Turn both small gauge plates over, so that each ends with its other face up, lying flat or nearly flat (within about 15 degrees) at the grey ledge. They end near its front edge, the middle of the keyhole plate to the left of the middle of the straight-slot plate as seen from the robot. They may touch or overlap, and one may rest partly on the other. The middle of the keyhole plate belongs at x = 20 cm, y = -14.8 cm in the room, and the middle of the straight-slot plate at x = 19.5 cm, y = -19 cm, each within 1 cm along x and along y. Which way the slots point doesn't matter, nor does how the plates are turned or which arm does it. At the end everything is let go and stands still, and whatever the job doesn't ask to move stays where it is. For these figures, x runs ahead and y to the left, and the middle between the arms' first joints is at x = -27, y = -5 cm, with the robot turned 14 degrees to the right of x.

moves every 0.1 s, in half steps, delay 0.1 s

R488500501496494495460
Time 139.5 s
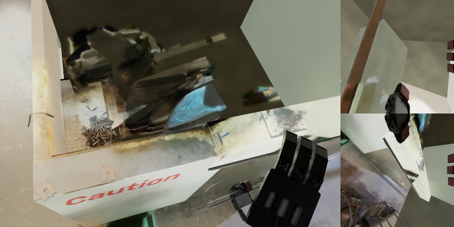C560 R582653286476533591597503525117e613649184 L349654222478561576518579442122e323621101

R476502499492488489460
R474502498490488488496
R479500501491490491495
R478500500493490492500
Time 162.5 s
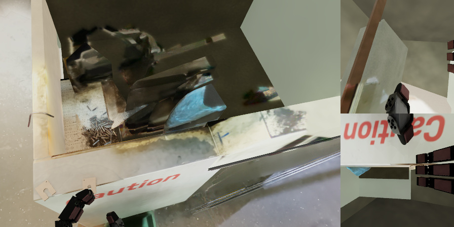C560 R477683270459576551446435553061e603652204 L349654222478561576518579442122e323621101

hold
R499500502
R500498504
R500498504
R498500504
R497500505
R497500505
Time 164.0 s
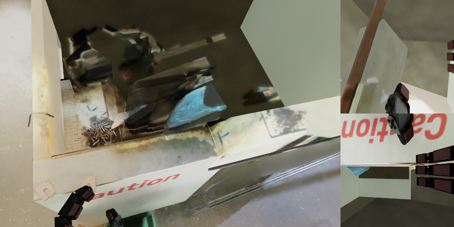C560 R476682272459575551446435553061e603652205 L349654222478561576518579442122e323621101

hold
hold
hold
R499500502
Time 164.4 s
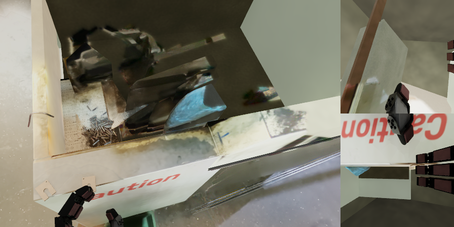C560 R476682272459576551446435553061e603652205 L349654222478561576518579442122e323621101

R498500504
R500500504
R500502504
R497502505
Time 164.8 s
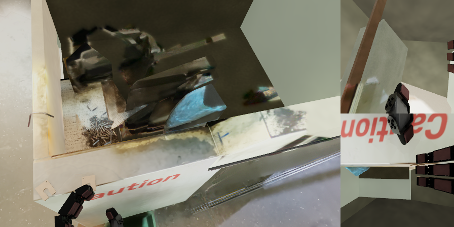C560 R476683273459576551446435553061e602652205 L349654222478561576518579442122e323621101

R497500505
R500500504
R500500504
hold
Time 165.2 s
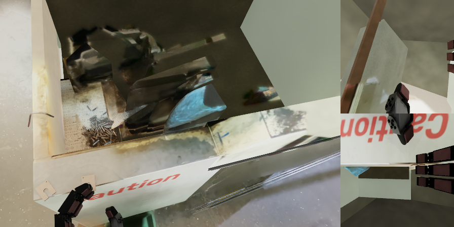C560 R476682274459576551446435553061e602652206 L349654222478561576518579442122e323621101

Re496500491
Re496500491
hold
hold
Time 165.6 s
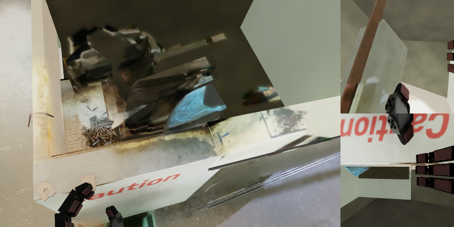C560 R476682274459575551446435553061e602652205 L349654222478561576518579442122e323621101

hold
hold
hold
hold
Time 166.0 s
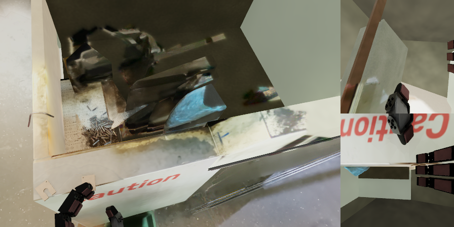C560 R476683274459576551446435553061e602651207 L349654222478561576518579442122e323621101

hold
R500490496486500497500
R501480494471500496500
R501476494471498494500
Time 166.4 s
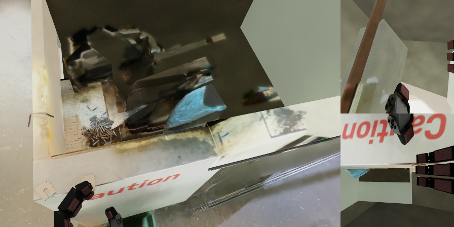C560 R476681273460582541445443561061e604648219 L349654222478561576518579442122e323621101

R500478496468498493500
R499480497466498492500
R500480500467500494500e491462574
R500478500466500496500e490464563
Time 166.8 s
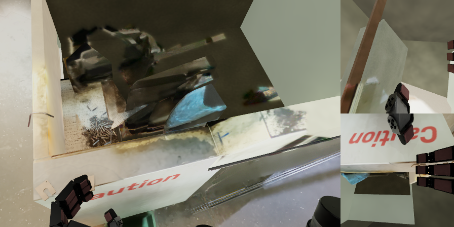C560 R476676272465592518442463573060e604638246 L349654222478561576518579442122e323621101

R500478500465500493500
R500476504463500493500
R499474506465500493500
R500474509465500493500e491460545
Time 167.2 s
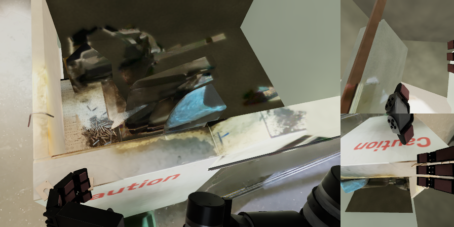C560 R476671272470595492441488580060e601628260 L349654222478561576518579442122e323621101

R499474511465500493500e493462537
R500476513465502493500
R499476515465502493500
R497476519465502493500
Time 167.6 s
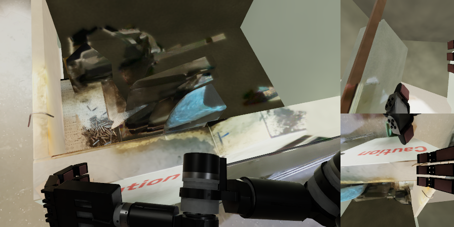C560 R476666274475590465441514579060e599618270 L349654222478561576518579442122e323621101

R497476519465500493500e487478516
R497480519465500493500e485488508
R495484518464502495500
R494488512465502493500
